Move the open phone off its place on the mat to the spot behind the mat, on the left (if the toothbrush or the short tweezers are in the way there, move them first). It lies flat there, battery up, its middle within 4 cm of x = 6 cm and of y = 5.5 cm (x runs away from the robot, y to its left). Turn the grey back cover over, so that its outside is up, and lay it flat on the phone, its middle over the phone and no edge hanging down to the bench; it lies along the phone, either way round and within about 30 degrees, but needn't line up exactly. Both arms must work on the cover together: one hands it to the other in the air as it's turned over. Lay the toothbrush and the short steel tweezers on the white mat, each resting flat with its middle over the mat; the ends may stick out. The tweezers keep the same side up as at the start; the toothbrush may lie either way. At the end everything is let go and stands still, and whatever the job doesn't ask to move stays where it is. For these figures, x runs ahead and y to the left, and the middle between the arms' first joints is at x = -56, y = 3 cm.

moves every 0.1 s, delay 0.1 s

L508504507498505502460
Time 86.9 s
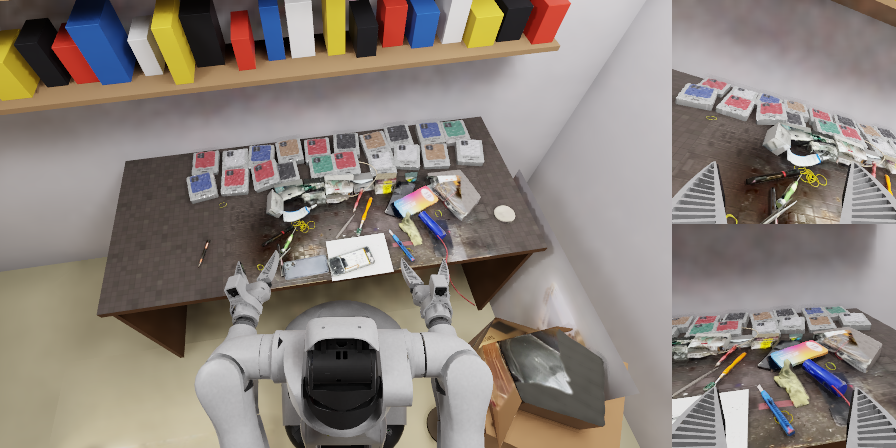C557 R566771389501536593600503498119e544729227 L436766391499533595594469512118e450732227

L516508513496510505460
L525508521496514507460e451539526
L528508524496516508460e444543537
L529510525495517509460
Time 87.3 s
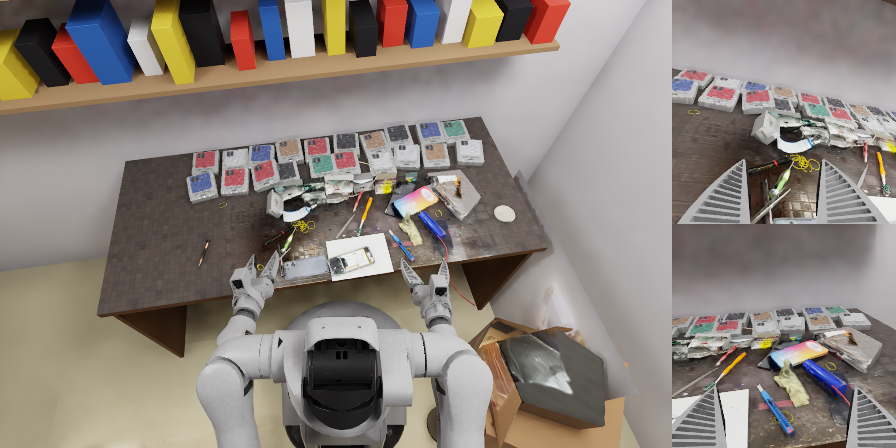C557 R566771389501536593600503498119e544729227 L443772396511540591597477498044e438743237

L528510525494517508481
L528509526495517508500
L527508527495516509500
L516504518497510506500
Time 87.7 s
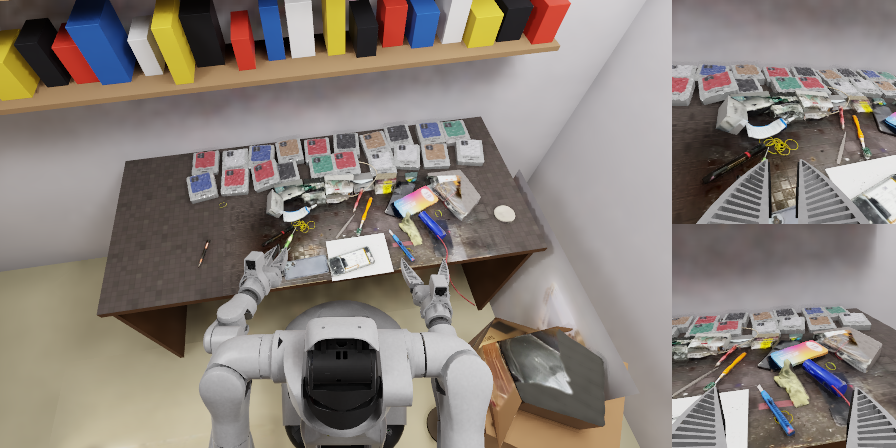C557 R566771389501536593600503498119e544729227 L454778405526551582597487477025e421757258

L516503518497510505500e470509550
L523510520495513506500e448495561
L512506518497509507500
L509508519496508508500e451479553
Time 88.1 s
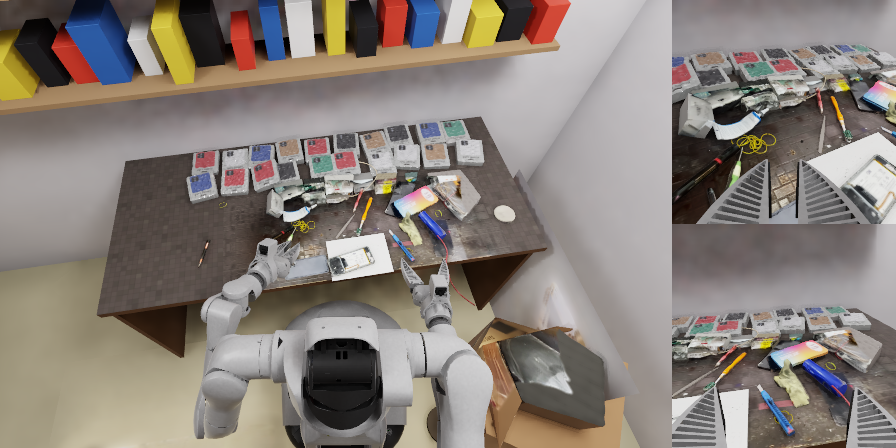C557 R566771389501536593600503498119e544729227 L462780411534557575593491465025e406759280

L519512521494511508500
L510509521496509508500e462473558
L507505524496508508500e471471560
L517510523494510508500
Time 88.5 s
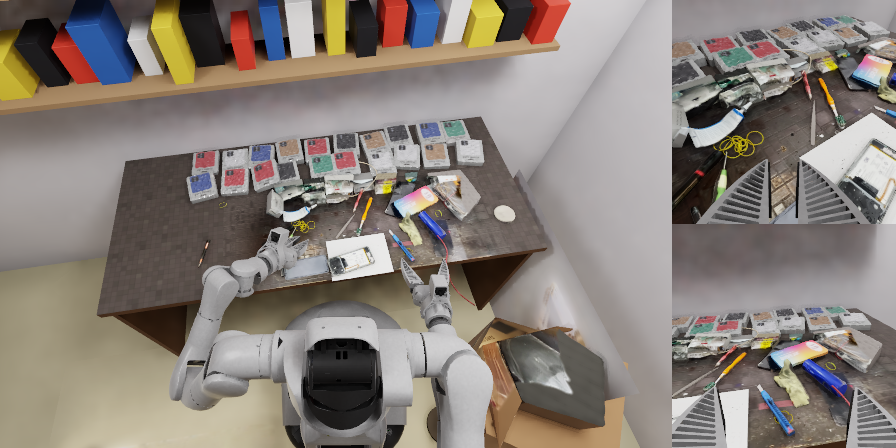C557 R566771389501536593600503498119e544729227 L471786415540566564588494452025e393750302

L509504526496507508500
L510502527496506507500e492470559
L517507527494507508500e498465565
L512502531496505507500
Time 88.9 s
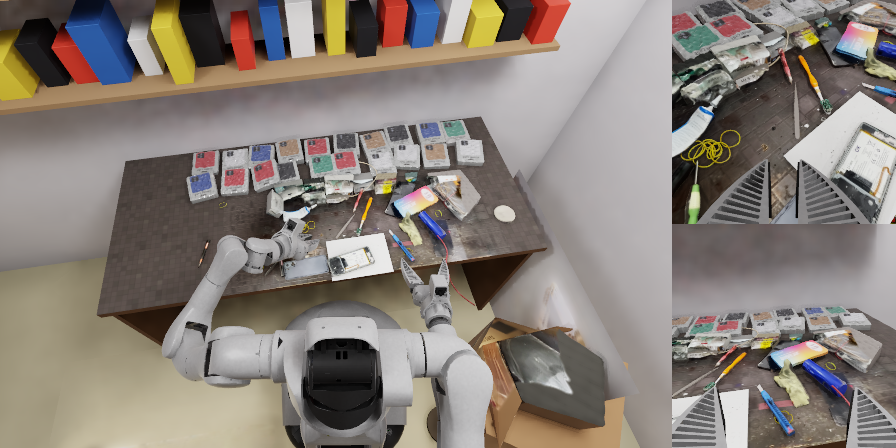C557 R566771389501536593600503498119e544729227 L480794421539577551581497442025e391740325

L512499534496503507500
L520506528493503507500e520466562
L520502533493502507500
L520499536494499507500
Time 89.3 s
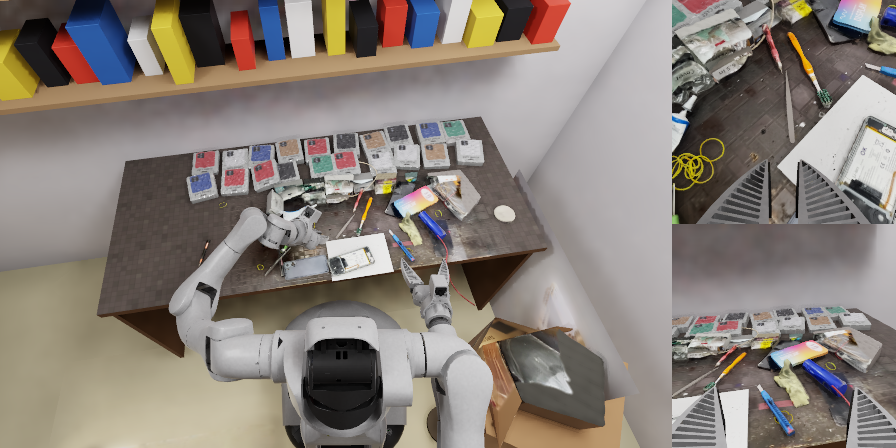C557 R566771389501536593600503498119e544729227 L486799431533585540579498438025e399729349

L524503532492498508500
L525503528492498507500e545464548
L525503529493498506500
L524504527494498505500
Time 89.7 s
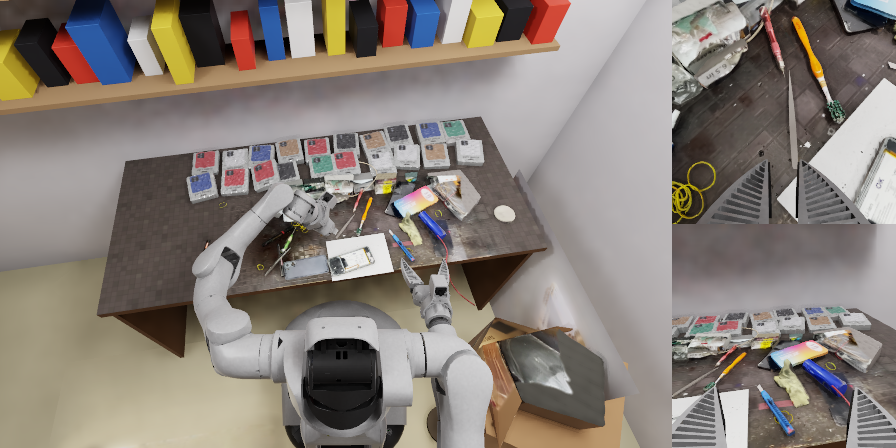C557 R566771389501536593600503498119e544729227 L495804440522593529580499441025e416717367

L523506520494499505500
L519503517495499504500e546463521
L512498512498500502500e529470513
L509495514500499502500
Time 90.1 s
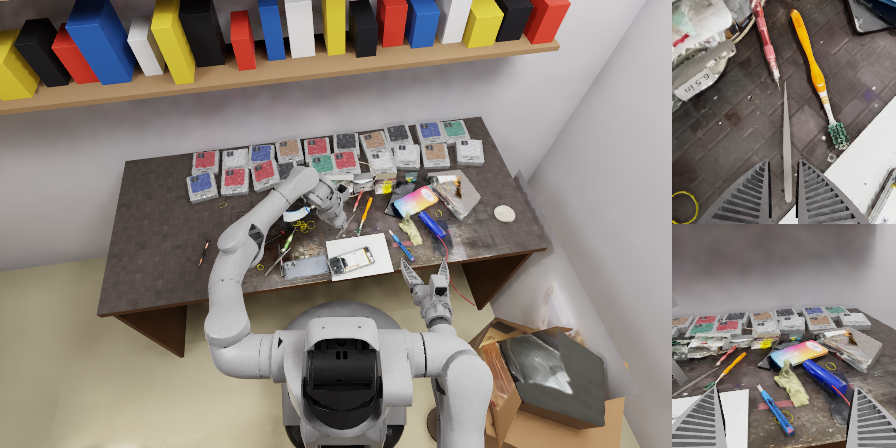C557 R566771389501536593600503498119e544729227 L501808445517596522581499441025e433706376

L508501511498499502500
L510502509
L509500507499500501500
L507501506e526478502
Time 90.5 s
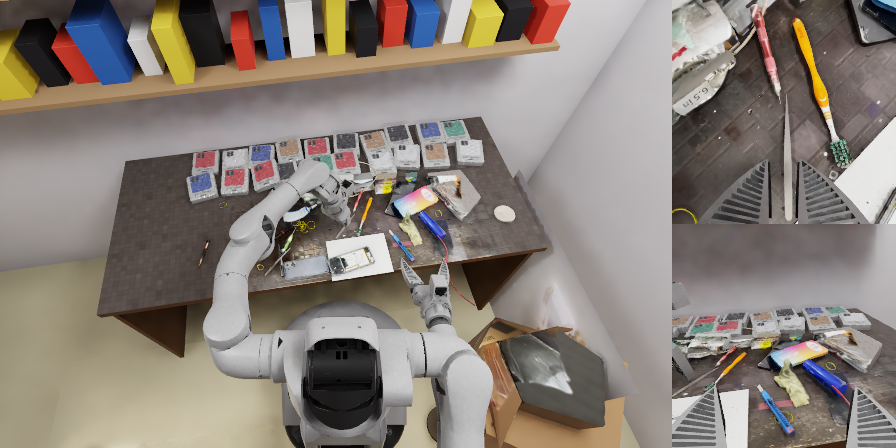C557 R566771389501536593600503498119e544729227 L504810448514597519581500442025e442699378

L506501505499499501500e526478501
L505493513
L506497508500500501500
L505501505e531489496
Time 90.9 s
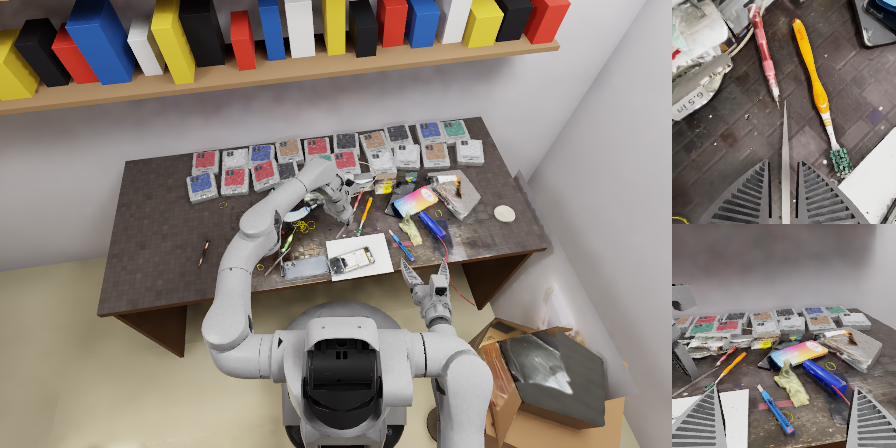C557 R566771389501536593600503498119e544729227 L505811449512598517582500442025e451693378

L506499504
L505493508
L503497503e506500499
Le505501499
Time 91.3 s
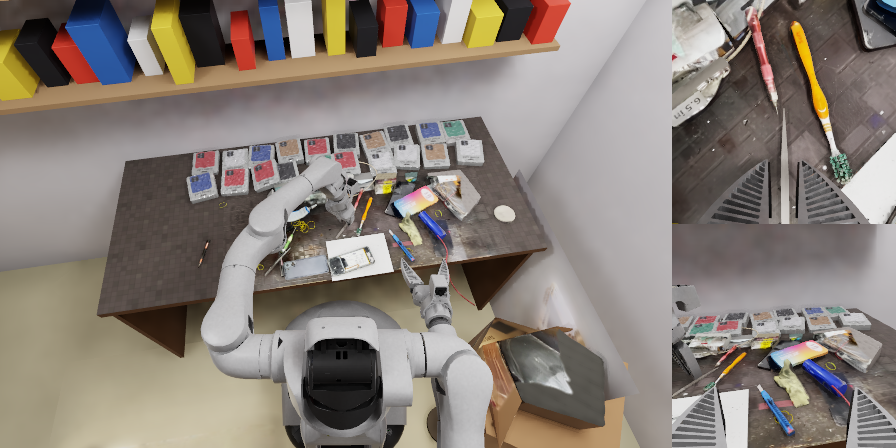C557 R566771389501536593600503498119e544729227 L506811450512598518582501442025e456691378

L502498501
L502499500
Le504502499
Le504502499
